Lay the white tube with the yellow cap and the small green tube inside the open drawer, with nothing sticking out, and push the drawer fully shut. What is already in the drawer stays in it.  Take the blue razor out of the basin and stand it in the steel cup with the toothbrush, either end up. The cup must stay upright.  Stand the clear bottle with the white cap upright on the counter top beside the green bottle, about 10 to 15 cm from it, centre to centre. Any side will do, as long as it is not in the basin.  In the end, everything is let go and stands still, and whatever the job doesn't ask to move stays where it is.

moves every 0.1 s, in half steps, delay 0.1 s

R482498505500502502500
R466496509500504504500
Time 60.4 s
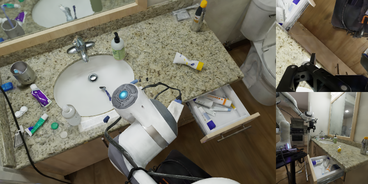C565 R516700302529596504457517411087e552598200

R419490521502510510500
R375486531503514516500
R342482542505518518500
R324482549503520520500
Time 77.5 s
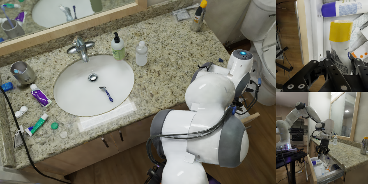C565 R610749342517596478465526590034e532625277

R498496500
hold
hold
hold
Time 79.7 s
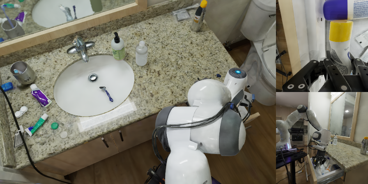C565 R613772336516596478465526590034e537636284

R512512508
R506508506
R502504504
hold
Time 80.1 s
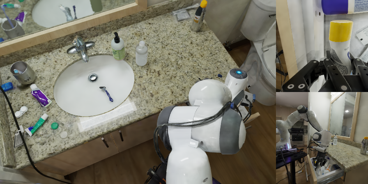C565 R615774337516596479465526590033e538638285

R498496500
R498496498
R498496496
R498496496
R498496496
R498496496
R498496496
R498496496
R498496496
R498496496
R498496496
R498496496
R498496496
R498496496
R498498496
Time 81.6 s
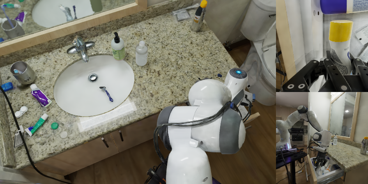C565 R615774337516596479465526590033e538638285

hold
hold
hold
hold
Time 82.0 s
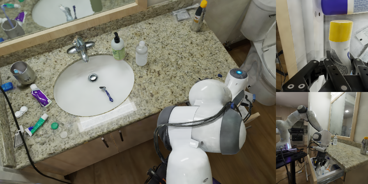C565 R615774337516596479465526590033e538637285

hold
R500500502500498500514
R500500502500498500510
R500500502500498500510
R500500500500500500505
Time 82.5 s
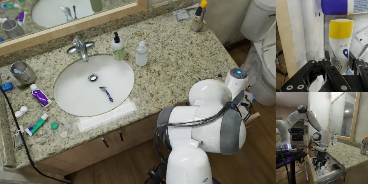C565 R614774337516596479465526590044e538637285

hold
hold
R496470506
R490440512
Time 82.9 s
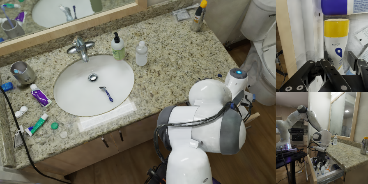C565 R615773337516596479464525590043e537636284

R481398521
R471366523
R447354524496494502500
R427356523494488504500
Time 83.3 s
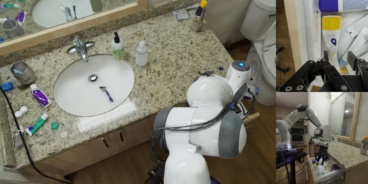C565 R612757343517597481462524589043e534630280

R387384518494474506500
R355410516492464506500
R330432513492454508500
R320444511492448508500
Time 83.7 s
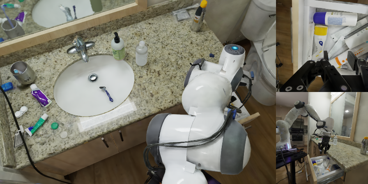C565 R592742349516597483447523582043e528619271

R320452513494444510500
R324454515494442510500
R329456519494442510500
R331458521494442508500
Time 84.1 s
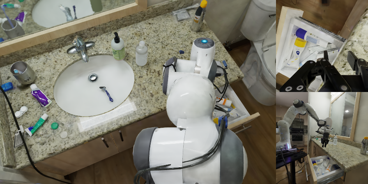C565 R563736353515598487424520562043e522613263

R333462525494442508500
R333466529494442508500
R335472534494442506500
R338474542494440506500
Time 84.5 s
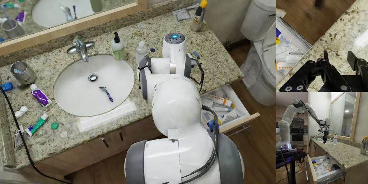C565 R534732357511599490408514535043e518610258

R340480548496440504500
R338486552496442504500
R338496558494442504500
R336508562494442504500
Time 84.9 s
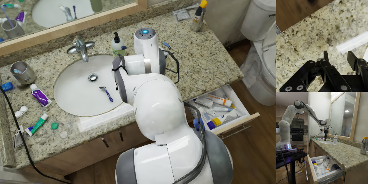C565 R506728362508599494400509504043e513612259

R335518569494444504500
R331526573494444504500
R327534575494444506500
R325540577494444506500
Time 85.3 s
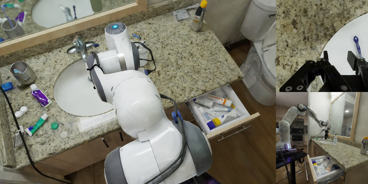C565 R480728369506600496404505473043e506619264

R343562572494452506500
R361584569494458506500
R402618558494470504500
R434642549494480502500
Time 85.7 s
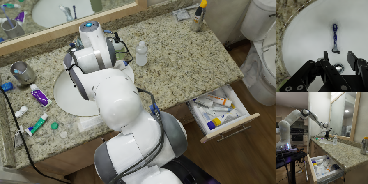C565 R457736375504600496413502451043e499632272

R465640537494490502500
R483630533
R491588530
R495550526
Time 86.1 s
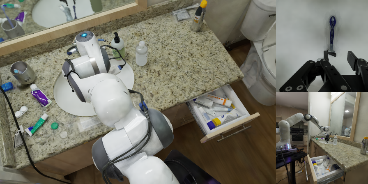C565 R454754377506600494416502446043e495643277

R495524524
R493512520
R495512516
R496516512
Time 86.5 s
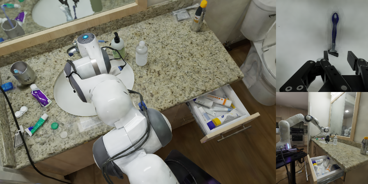C565 R453755379505600495416501446043e495647279

R498518510
R500514508
R498508504
hold
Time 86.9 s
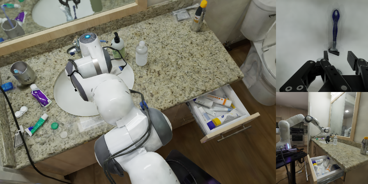C565 R453757380503600494415500447043e496649280

R498498496
R500496496
R502496494
R504496494
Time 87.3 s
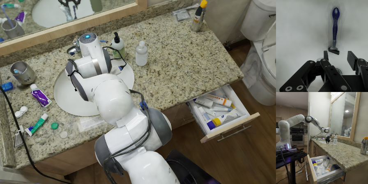C565 R453757381503600494415500447043e496650280

R504496494
R504498496
R502496496
R502496498
R502496498
R502496498
R502496498
R502496498
R502498498
hold
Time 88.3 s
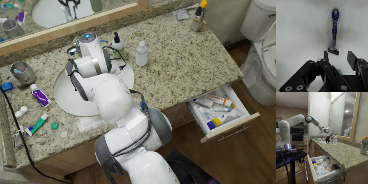C565 R453757380503600494415499447043e496650280

hold
hold
hold
R502526496500502498488
R502552494500502500488
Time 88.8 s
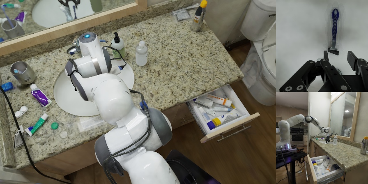C565 R453757380503600494415499447041e495650281

R500570496502502500491
R496584502
R492580508506502502500
R490574510506502504500
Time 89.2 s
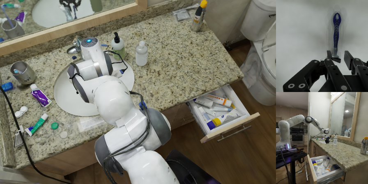C565 R454766378505600492415500447031e495652281

R488560512508502504500
R486550513506502504500
R484536513506502504500
R484524513506502504500
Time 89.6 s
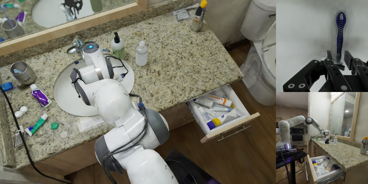C565 R455772377505600493415500447031e494655282

R485518515506502504500
R485514515506502504500
R485514515506502504468
R485514515506502504468
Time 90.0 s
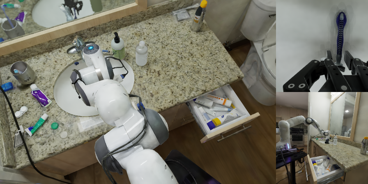C565 R455772378505600494415501447028e494656282

R488514510504502504472
R490512508502502502481
R494508506500502502489
R496508504500500502489
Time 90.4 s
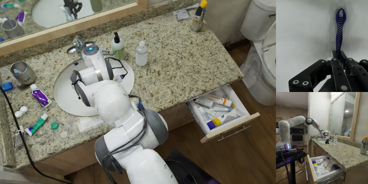C565 R453773379504600495415501448011e494656282

R498476502500500502489
R500444500
R496396500502498502490
R492350496502496504490
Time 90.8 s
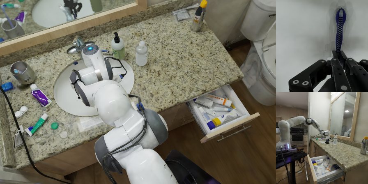C565 R452771380502600497415500448011e494654281

R470322491506490510490
R453314482509484516490
R425330475515474523490
R403352474521466531490
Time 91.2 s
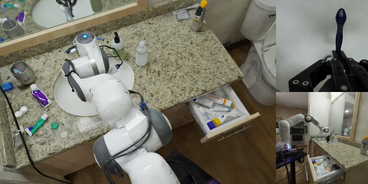C565 R442746385493600505417497444011e496645278

R387368482528460539490
R383376489532458541490
R390376498536456543490
R394370504536456543490
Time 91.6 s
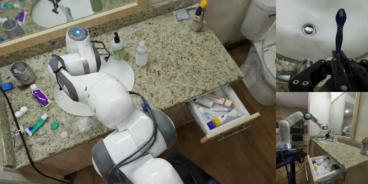C565 R420728387469593518431491429011e497637275

R398364510538456543490
R398360514540456542490
R395356518540456542490
R391356522542456542490
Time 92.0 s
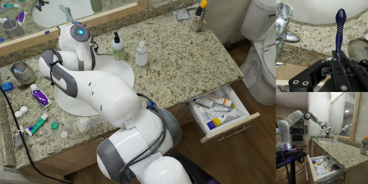C565 R403708390444578526448491415011e500635275

R403374526537462537490
R415398529533468531490
R445438524523478519490
R467466517514486511490
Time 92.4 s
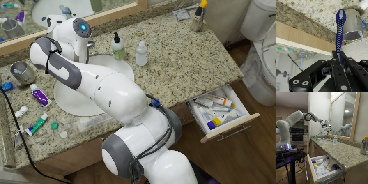C565 R390692392427563527463497407011e502638278

R482482509510490506490
R490486502508492502490
R492484498506492502490
R494482496506494500490
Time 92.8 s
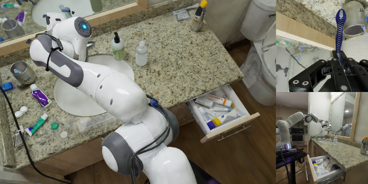C565 R389692394426561527465498407011e501641279

R496486494504494500490
R498492494
R500498494
R502502494
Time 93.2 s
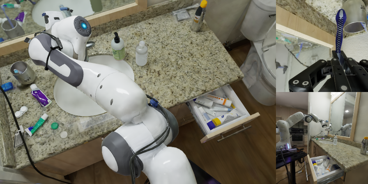C565 R388690394425560527466500406011e501641279

R502502494
R502502496
R504500498
hold
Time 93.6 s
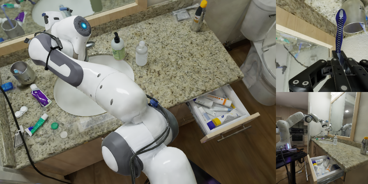C565 R388690394425560526467500406011e501641279

hold
hold
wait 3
R490498496500500510490
R478498493503500520490
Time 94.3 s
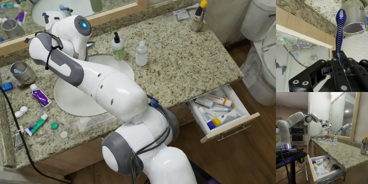C565 R388690394424560526467499406011e502641280

R464502489503502536490
R454508492506504548490
R446516494506506558490
R442520496506506564490
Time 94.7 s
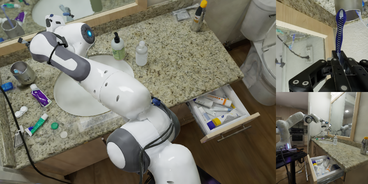C565 R380687390412541524470493405011e505645283

R442518500505508566490
R444516508505510568490
R453516520503512566490
R461518530500514562490
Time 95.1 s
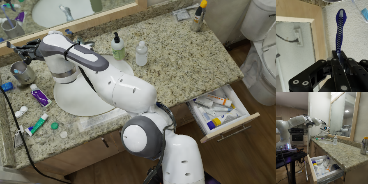C565 R368686383403508522477486404011e508659288

R475526537498516550490
R481528537498514540490
R491534534497512524490
R495538530498510512490
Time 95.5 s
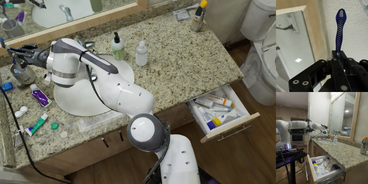C565 R364687384404486524479481404011e506673290

R499540528498510504490
R499540524498508500490e469512487
R501544522500508496490e472504489
R501550520500506490490
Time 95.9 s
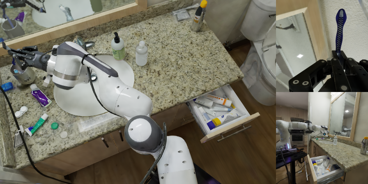C565 R363691385405483526478480405011e503677289

R503550518501506484490
R503544516503506480490
R501544514505506476490
R501550514505506472490
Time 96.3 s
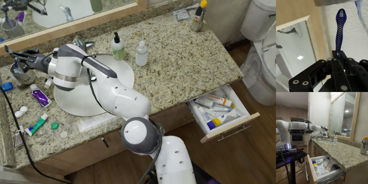C565 R362695384404486525477483404011e502677289

R501556514505506470490
R500560512503506468490
R500562512503506466490
R500564510503506464490
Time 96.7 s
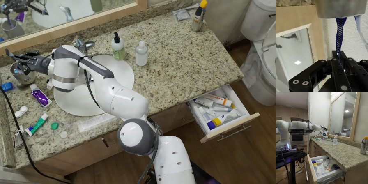C565 R361701384403495525475488404011e500676288

R500562510503506464490
R500560510503506464490
R500556510503506466490
R502552512505508468490
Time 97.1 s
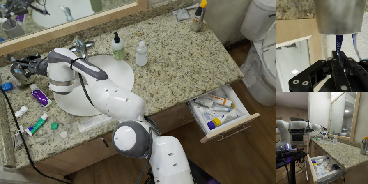C565 R360708382403507525475494403011e498674287

R502548512503508472490
R504544512503508474490
R507536514501508480490e473492485
R509526516501508484490e477492487
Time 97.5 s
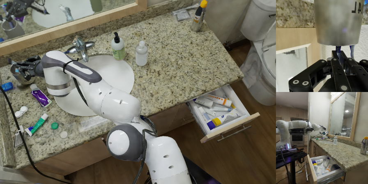C565 R359713381404514525474499403011e495673285

R509518518500508488490
R509512518498506490490
R509512516498506492490
R509512514498506494490
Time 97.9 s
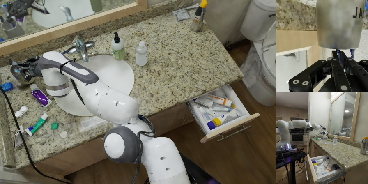C565 R360714382405517526474500404011e494672284

R504510510498506496490
R504508508498504496490
R502506504
R500504502
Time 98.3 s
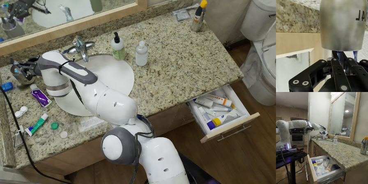C565 R360715384406519527472500404011e493672284

hold
hold
hold
hold
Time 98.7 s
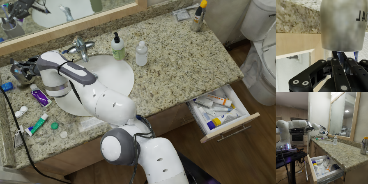C565 R360715384406520528471500404011e492672284

hold
R502500500500500500514
R502500500500500500512
R502500500500500500512
hold
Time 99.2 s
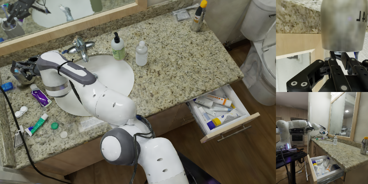C565 R360715384406520528471500404023e492672284

hold
hold
R522496493
R541492486
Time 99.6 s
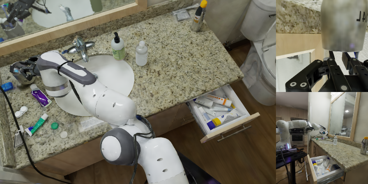C565 R361715384406520529471500404023e494671285

R561486478
R575480469
R580478459502492498500
R580478449504490494500
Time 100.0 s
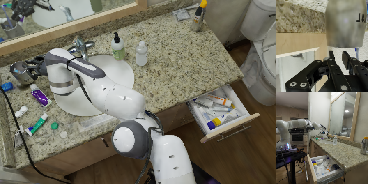C565 R370714384407519530469499405023e503666288

R565486425509476480522
R550494404513464465522
R536500385518450449520
R531506375519442435510
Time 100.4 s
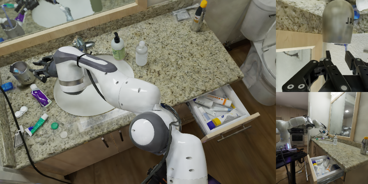C565 R378713376406528520481507402043e512655289

R533506375521438427500
R533506379523438425500
R535506381523438425500
R535512381523438425500
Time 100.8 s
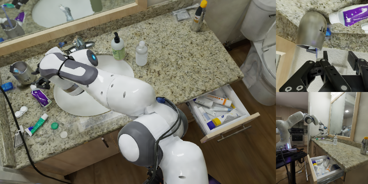C565 R381715361419558498517520403045e508639281

R535518381521438425500
R535520383521438425500
R532520385521436427500
R528520389521436427500
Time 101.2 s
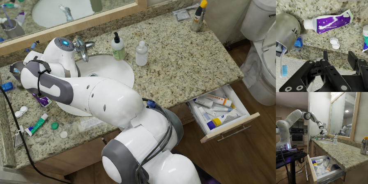C565 R386717345449585486552518417045e500631272

R522536397519442435500
R516550403518446441500
R509568426512460457500
R504578448507474472500
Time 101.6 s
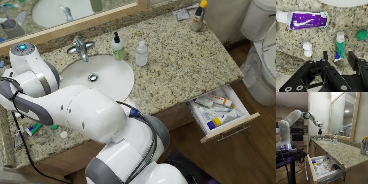C565 R389721331480597487576507435045e493630266

R503564470501484484500
R505548482498490490500
R504530488498492492500
R500518488498492494500
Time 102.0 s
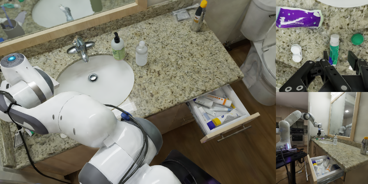C565 R389728329485598487578504437045e490631265

R495514484498492496500
R495512482498492496500
R493512484498492496500
R494510488498494498500
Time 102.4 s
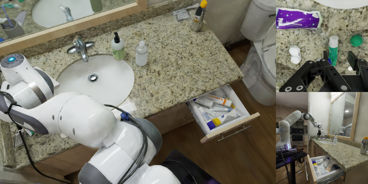C565 R390728328487598487579502439045e489631265

R494506494
R496502498
hold
hold
